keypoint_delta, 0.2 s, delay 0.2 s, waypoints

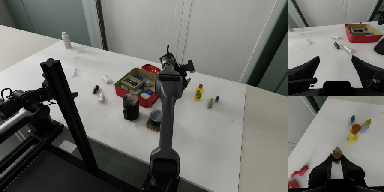R 233 625 796, 53 83 19, 4 19 -98, 24. L -381 577 683, 44 46 77, 85 5 -52, 100. Camera 703, 0 67 74, 100 0 0

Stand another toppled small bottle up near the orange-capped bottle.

R505549543554452485561436532 L500500500
